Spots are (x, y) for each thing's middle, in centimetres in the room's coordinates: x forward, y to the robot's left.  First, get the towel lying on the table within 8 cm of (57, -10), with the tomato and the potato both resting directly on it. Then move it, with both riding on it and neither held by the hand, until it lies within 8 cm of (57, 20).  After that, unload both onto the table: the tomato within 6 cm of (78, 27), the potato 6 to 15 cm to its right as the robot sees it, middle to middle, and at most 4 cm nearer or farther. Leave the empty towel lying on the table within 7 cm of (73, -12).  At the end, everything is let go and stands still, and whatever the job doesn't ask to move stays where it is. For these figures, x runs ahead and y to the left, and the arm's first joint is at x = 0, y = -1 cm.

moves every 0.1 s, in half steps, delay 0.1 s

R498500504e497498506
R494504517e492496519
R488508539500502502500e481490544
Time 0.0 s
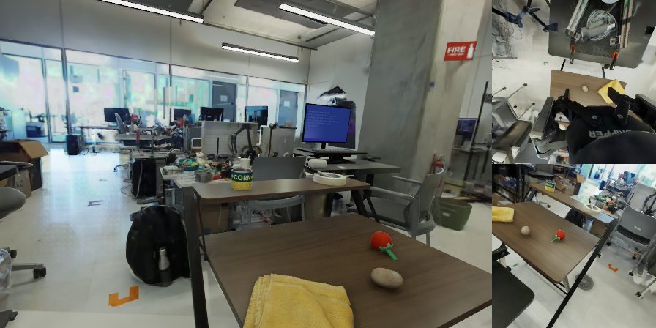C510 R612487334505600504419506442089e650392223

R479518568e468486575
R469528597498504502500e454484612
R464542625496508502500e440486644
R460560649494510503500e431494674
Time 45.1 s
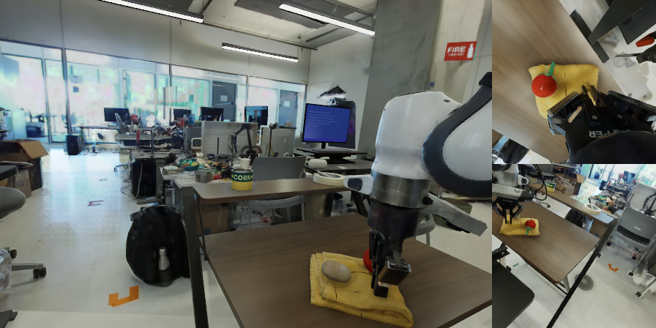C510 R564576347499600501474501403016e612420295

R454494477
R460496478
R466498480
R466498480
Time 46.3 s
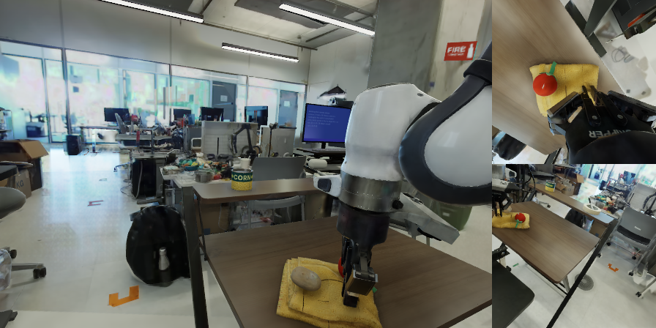C510 R549575340499600502474501403016e604422292

R487496489
R493496491
R497496492
R501496494
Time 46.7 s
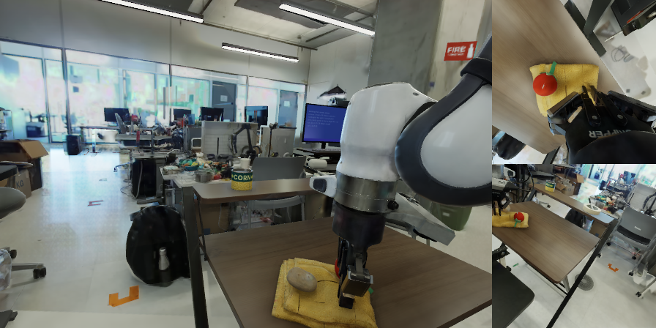C510 R547575340499600502474502403016e604422292

R501496494
R501496494
R499496494
R498496496
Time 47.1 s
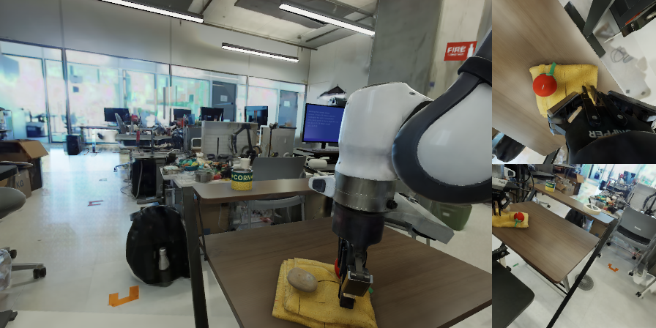C510 R547575339500600501474501404016e603422292

R498498496
hold
hold
hold
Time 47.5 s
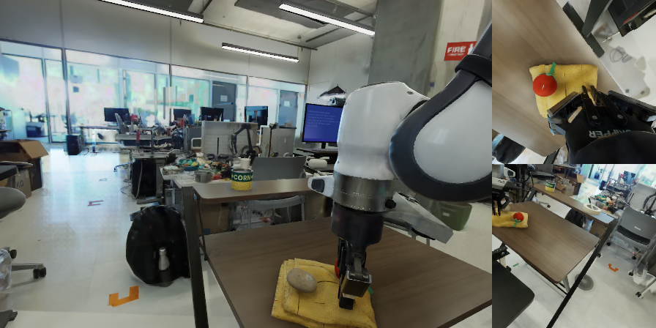C510 R547575339500600500473500404016e603422292

hold
hold
R502498500500498500519
R502496500500498500519
R502496500500500500519
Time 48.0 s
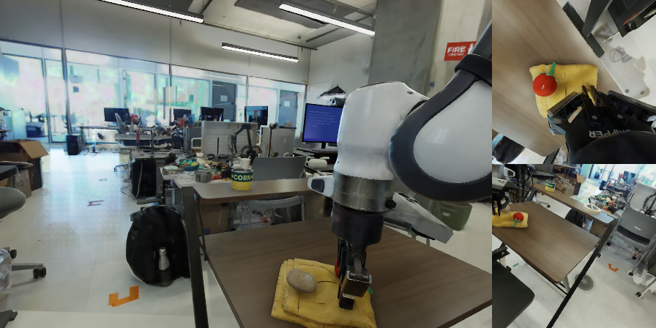C510 R547575339500600500474500404023e603422292

R502496500500500500511
R502474500
R500450502
R485440512500500500508
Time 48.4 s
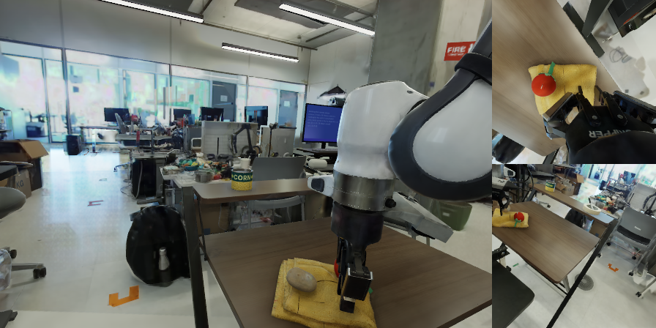C510 R547574339500600500474500403034e604421291

R473438523500500500508
R465456530500500500517
R465476530500500500510
R467494529500500500509
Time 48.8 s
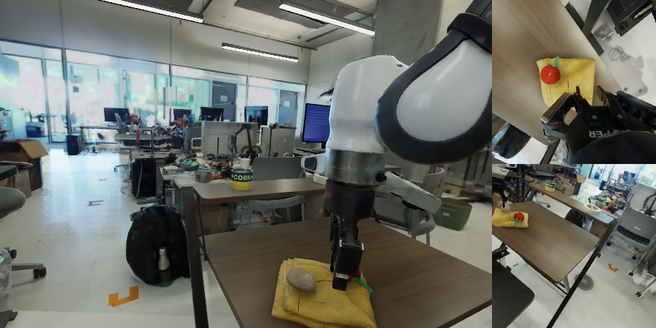C510 R543566342500600500474500403048e605418289

R473504523
R474512521500502500508
R476516520500502500508
R476516520500502500506
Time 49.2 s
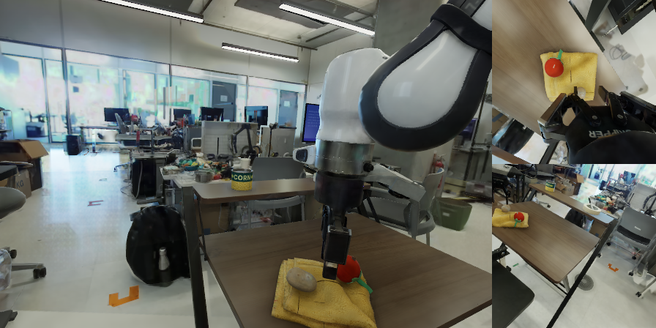C510 R540564345500600500474500403058e605419290

R474516517
R474514517
R476514514
R483514510
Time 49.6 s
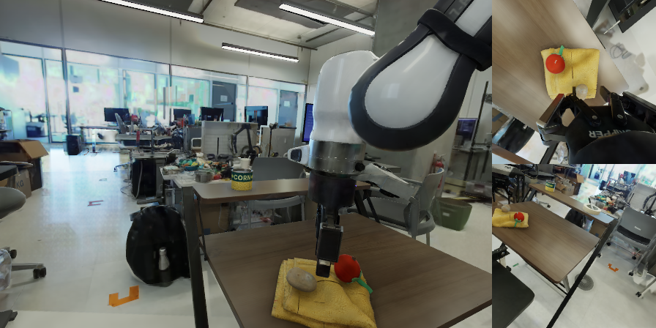C510 R538564347500600500474500404060e604420291

R487514509
R489514507
R489512505
R489512505
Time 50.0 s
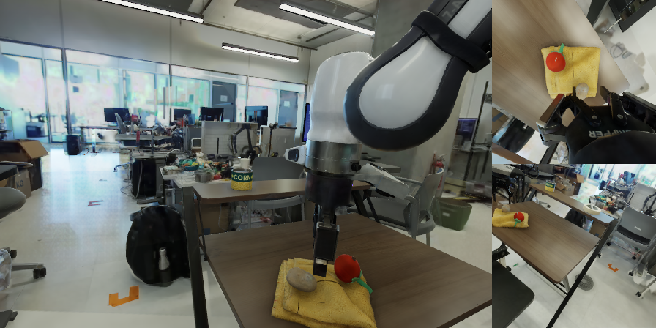C510 R537564347500600500474500404060e604421291

R492512503
R496510504
R500506504
R502500504
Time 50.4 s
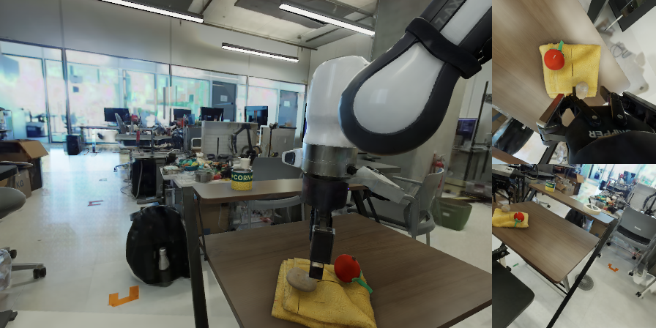C510 R535566347500600500474500403060e603422292

R502498504
R502496502
hold
hold
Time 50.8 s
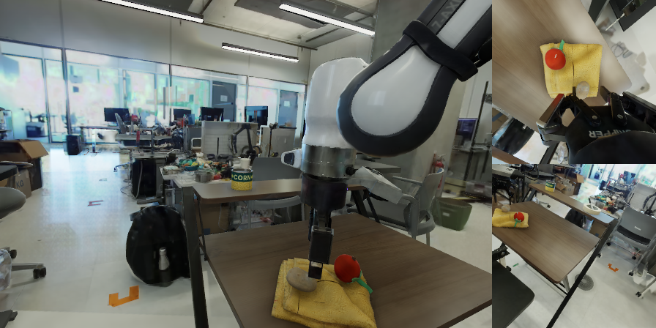C510 R535566348500600500474500404060e602423292

hold
hold
R502498498
R502498498
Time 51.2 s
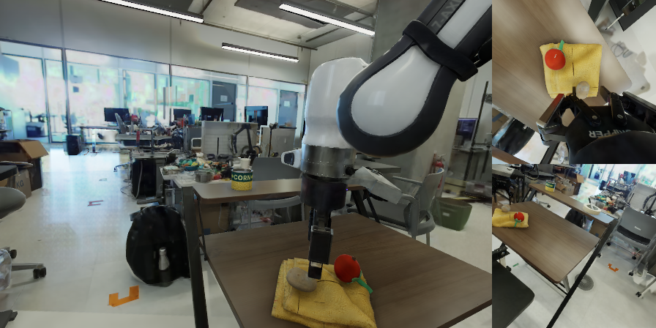C510 R535566348500600500473500404060e602423292

R502498498
R491504509500514500500
R478508522500528500500
R476532521500524500500
R476556520500516500500
R483574512498506500500
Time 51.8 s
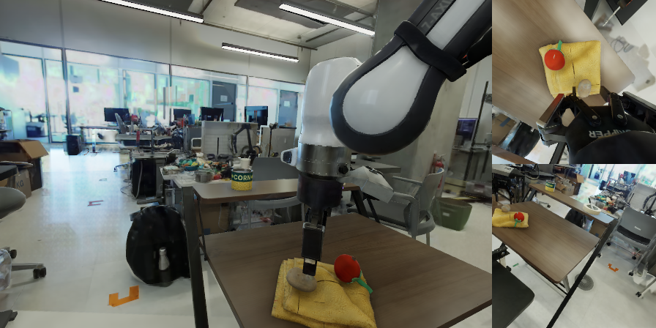C510 R534566350500600501464501407060e601424292

R489580509
R489560511
R487538513
R486520515
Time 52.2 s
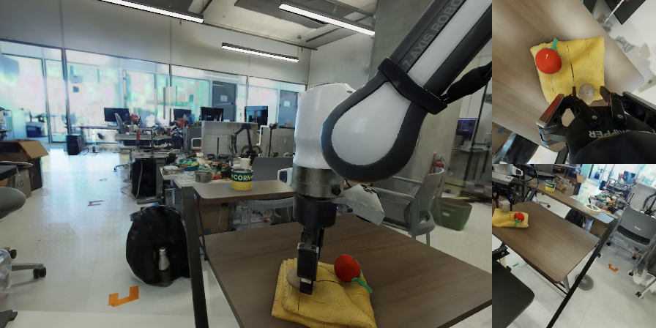C510 R534575349502600498462499408060e598430294

R487510513504500504500
R487508511504500504500
R491508507
R495508506502500502460
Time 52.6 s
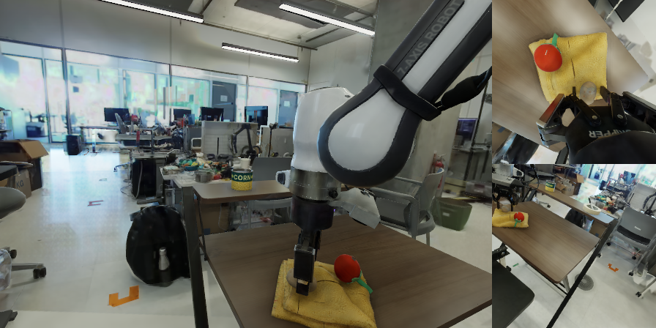C510 R532576351501600500462500408060e597432295

R498508502502500502460
R500504502500500500460
R500500500500500500460
R500498500500500500461
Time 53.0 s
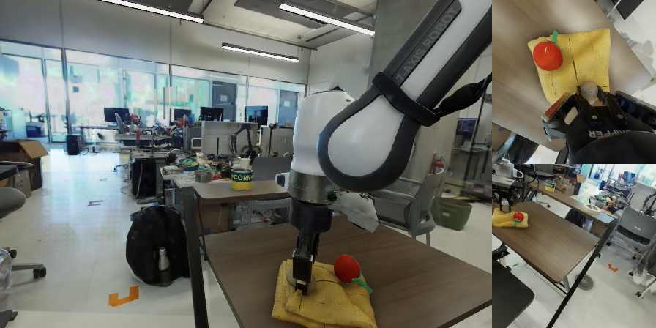C510 R532578351500600500462500408039e597433295

R500498500500500500462
R502470502500500500470
R501444506500500500472
R503432526500500500472
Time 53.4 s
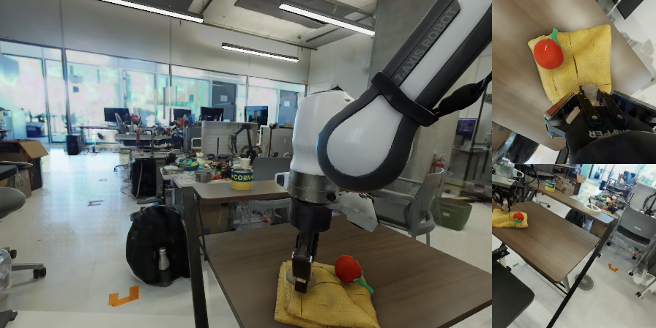C510 R531576352499600501462500408029e597432295

R507426543500500500472
R512444558500500500490
R513466568500498502490
R513484570500496502490
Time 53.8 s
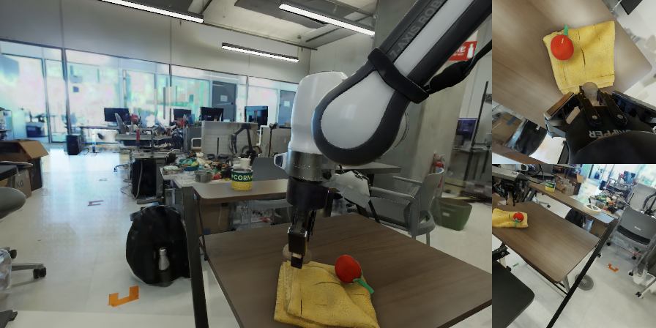C510 R531569359499600504460503408029e599430295

R510496574500496502490
R504504575500496502490
R502508579502496502490
R499510580502496504490
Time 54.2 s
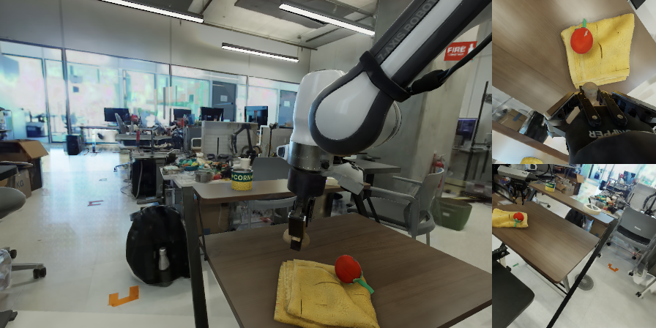C510 R532567372497600507459505409029e600434299

R499510580502494504490
R499508582500494504490
R499508584500496504490
R497508584500496504490
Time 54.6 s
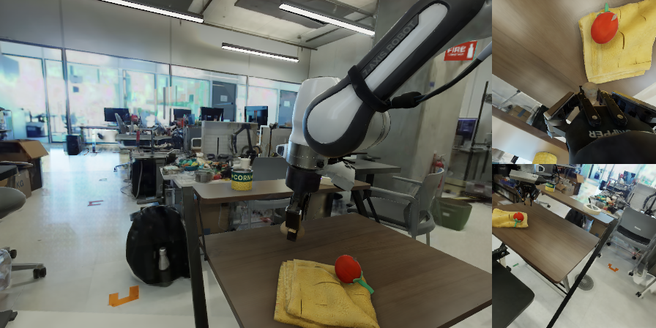C510 R532567382495599510460507409029e600439302

R495510584500496504490
R496524578500496504490
R494534572
R494534552
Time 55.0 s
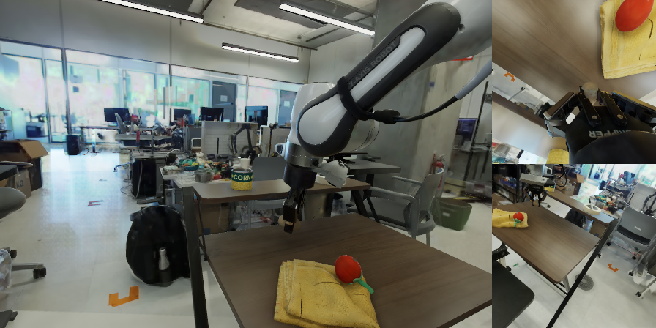C510 R532568394494599512459508409029e601447305

R494540536
R496540522
R497538514
R497532512
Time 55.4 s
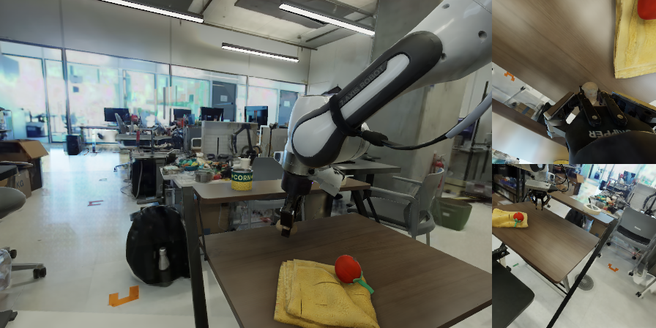C510 R532574399494599512459509409029e600455308

R497526510
R497522508
R499518506
R500518504
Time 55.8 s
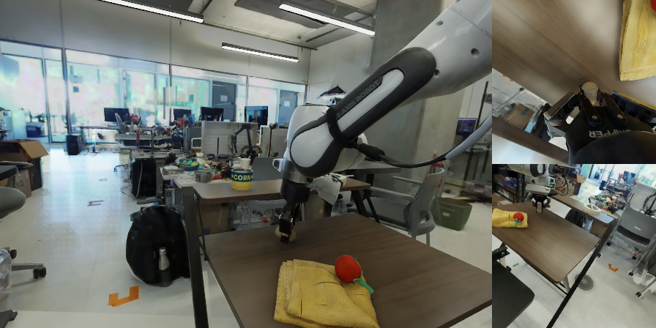C510 R532579399494599512459508409029e599459308

R498518504
R498514504
R497510506
R497504506
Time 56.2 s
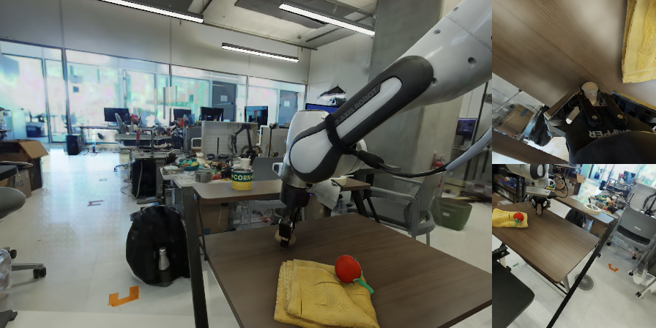C510 R532582399494599512459508409029e599462309

R498500504
R498498504
R498498502
hold
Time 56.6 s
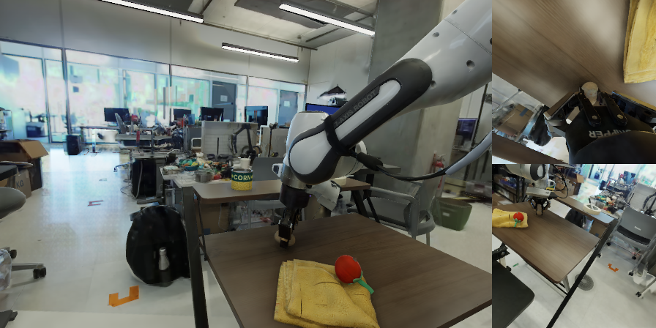C510 R532582400493599512460508409029e599463309

hold
hold
R502500500500500502524
R502498500500500502524
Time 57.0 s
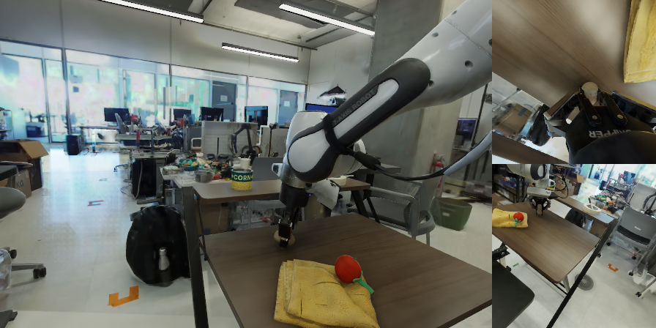C510 R532582400493599511461507408029e599463309

R502498500502500502524
R500498500502500500517
R498472498502500500508
R498448498
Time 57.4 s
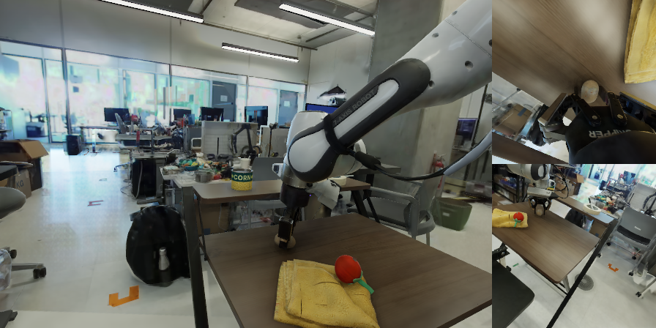C510 R532582400493599511461507408053e599462309

R503408494
R510378485
R529388459496500498500
R547410435492500495500
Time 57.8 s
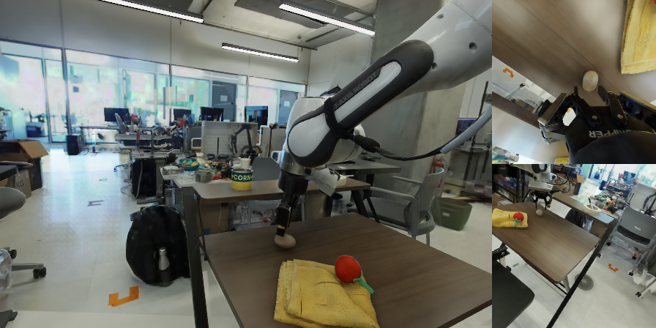C510 R530572402491599513461509408053e600457308

R561448416491500493506
R569474405489500493506
R569488403491502493508
R567490405492502495500
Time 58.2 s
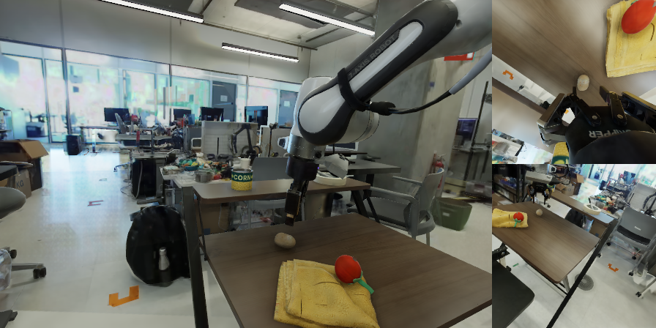C510 R535564395493599509462506408059e603445306

R564488406492502495506
R564484408494502495500
R564482410494504495506
R566482411494504495500
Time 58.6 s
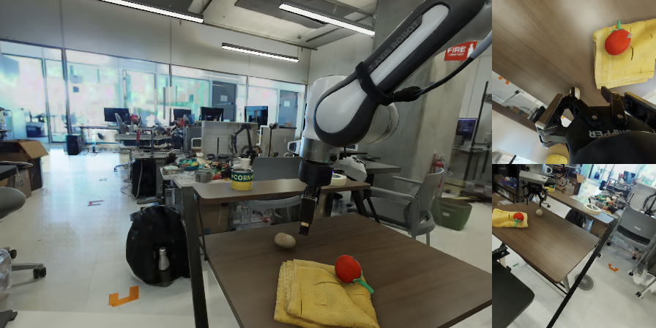C510 R541565385496600506463504407065e605436303

R566482411494504495506
R564482412496506496500
R552482429498506498500
R547484435498506498500
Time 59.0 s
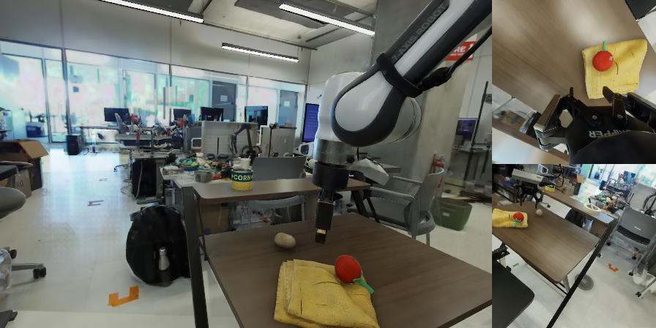C510 R548565375498600502464501407071e608429300

R545484440498506498500
R542486444498506498500
R540486450498506498500
R535486454498506498505
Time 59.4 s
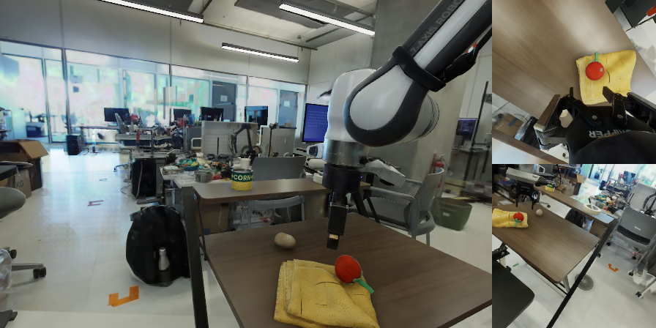C510 R552565370499600501464500407071e609425298

R533486459500506500505
R530486461500506500500
R528486463500506500500
R528486463500506500500
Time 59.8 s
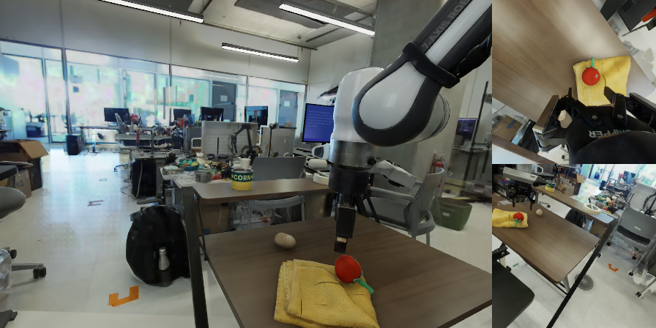C510 R554564367500600500464500407076e610423297

R526486465500506500500
R523486470500506500500
R521488474500506500500
R518488478502506500500
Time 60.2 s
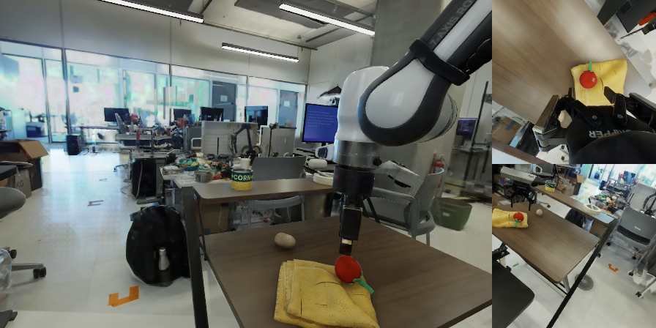C510 R556564365500600499464499407076e611422296

R516488480502506500500
R516488480502506500500
R516488482502506500500
R516490482500506500500
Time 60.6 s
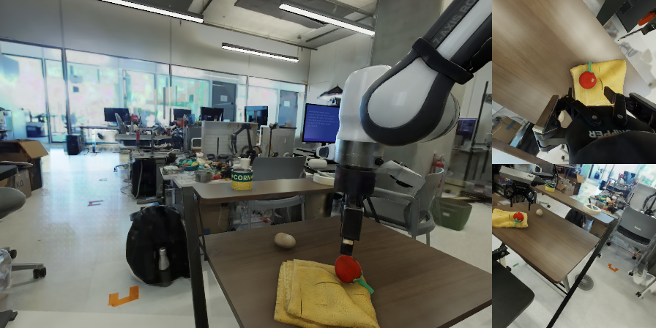C510 R556564364500600500464500407076e611421296

R514494485
R509498491
R502500496
hold
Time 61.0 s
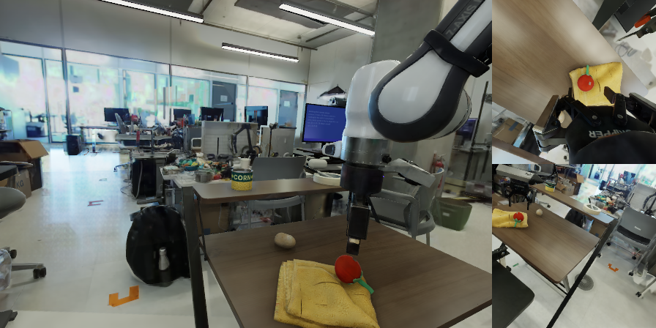C510 R558562362500600500462500408076e612419295

R496504502
R496504502
R498504504
R498504504
R498504504
R498504504
R498504504
R498504504
R498522502
R498542502
R498562502
R500572504
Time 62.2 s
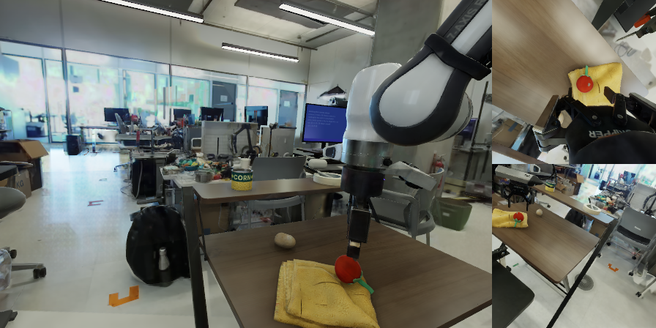C510 R558566361499600499461499408076e612421296

R501572508
R501568512
R500546516
R500528516
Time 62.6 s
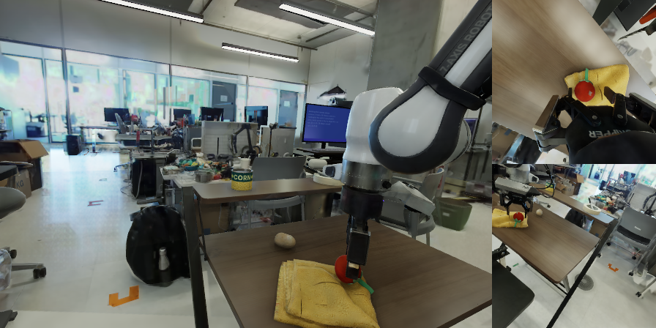C510 R558574359498600498461497408076e610425299

R500512518504498496500
R500504516504498496500
R500502516504498496500
R502502514504498496500
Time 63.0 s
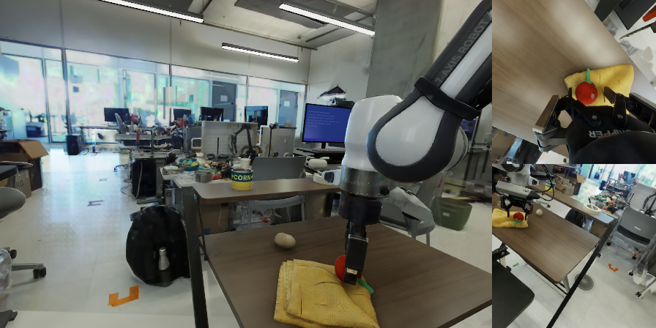C510 R558577360498600498461497408076e610427300

R503504510504498496460
R501504506502498496460
R500504502502500498460
R498502502500500498460
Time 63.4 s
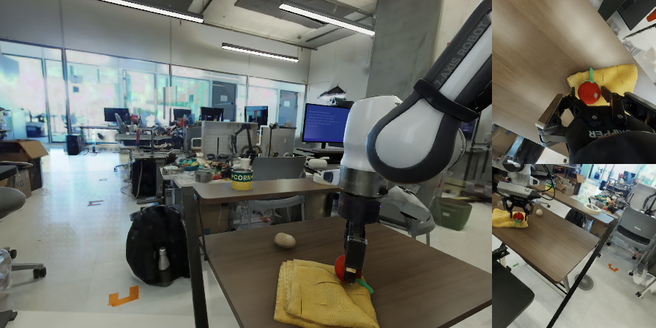C510 R558577361500600500462499408060e609428300

R500502500500500500460
R502500500500500500460
R500474502500500500460
R498448502500500500460
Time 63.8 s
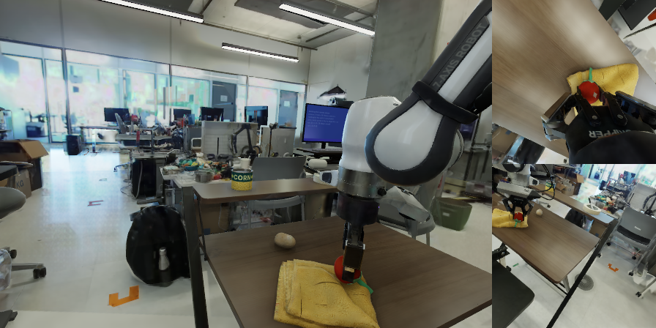C510 R558577362500600500462500408040e609428300

R479434512502500500460
R464424516502500502490
R448438518502500502490
R440458520502500504490
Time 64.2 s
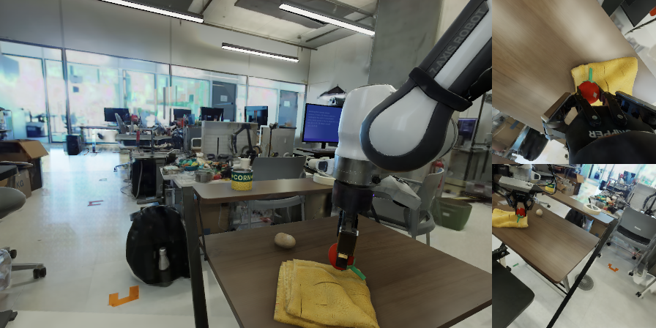C510 R553569366498600504462503408040e608426298

R436476519502500504490
R433490523502500504490
R431500527501502506490
R428504530
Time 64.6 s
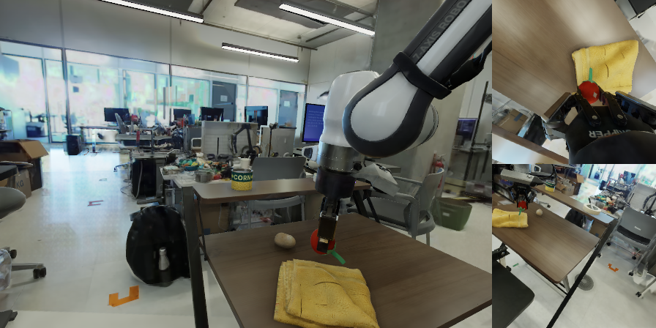C510 R544566370495600507462505408040e606428298

R428506534501502506490
R426504536501500506490
R426504536501500506490
R425504538501500506490
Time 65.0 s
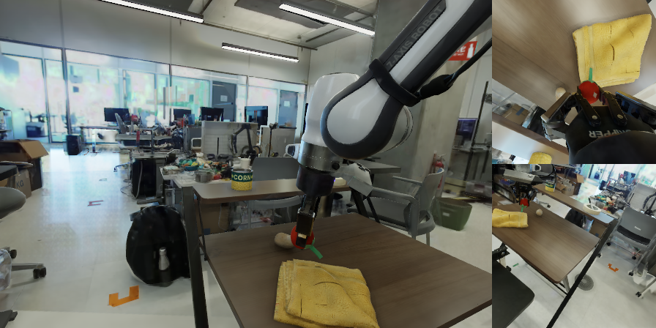C510 R533566376492599511462507408040e602433299

R425502538501502506490
R425502540503502506490
R423502540503502506490
R425504540503500506490
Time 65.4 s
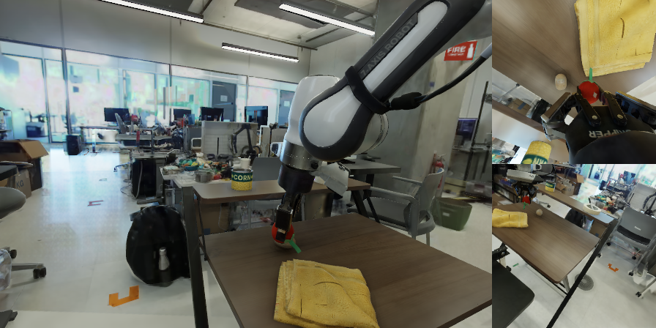C510 R524566381489599514461509408040e598439300

R425504542503500506490
R427506542503502506490
R431520541
R440532538502502504490
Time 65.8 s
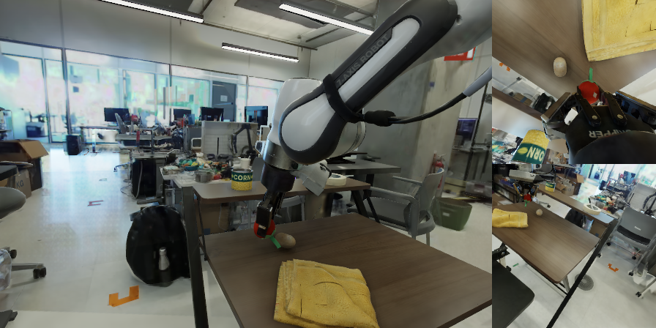C510 R513567386486598517461510408040e594448301

R457532529
R471538523
R484538516
R491534513
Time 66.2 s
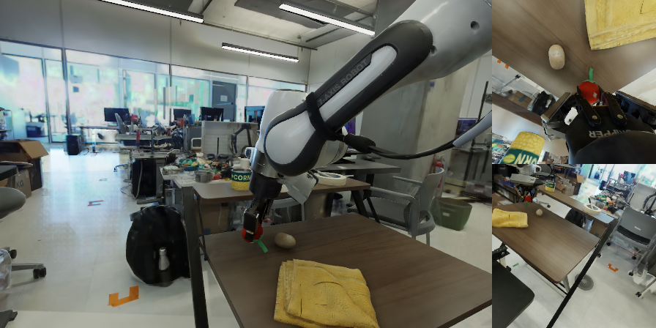C510 R508572389485597518461511409040e592456302

R493526511
R493520509
R493516509
R495514508
